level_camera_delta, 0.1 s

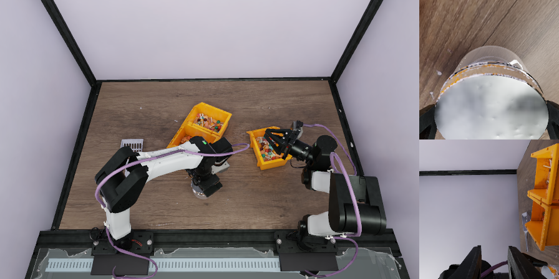R 190 762 482, -83 1 56, 0 100 -1, 21. L -35 905 364, -2 100 1, 62 2 -79, 86. Camera 965, -1 86 52, 100 1 0

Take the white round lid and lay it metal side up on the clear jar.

R500500500500500500501 L500502497499500499502
